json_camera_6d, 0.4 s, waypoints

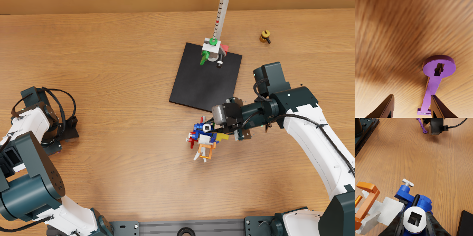R 82 23 759, -85 26 46, -19 -96 18, 22. L -411 91 922, -41 42 81, 45 86 -23, 35. Camera 928, 0 -32 -95
{"right": {"position": [0.082, 0.023, 0.759], "rotation": [-0.495, -0.064, -0.867, -0.195, -0.964, 0.182], "gripper": 0.022}, "left": {"position": [-0.411, 0.091, 0.922], "rotation": [0.794, -0.270, 0.545, 0.449, 0.865, -0.225], "gripper": 0.035}}

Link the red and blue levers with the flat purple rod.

{"right": {"position": [0.082, 0.023, 0.758], "rotation": [-0.495, -0.065, -0.867, -0.194, -0.964, 0.183], "gripper": 0.000}, "left": {"position": [-0.422, 0.117, 0.924], "rotation": [0.771, -0.204, 0.604, 0.447, 0.849, -0.284], "gripper": 0.034}}
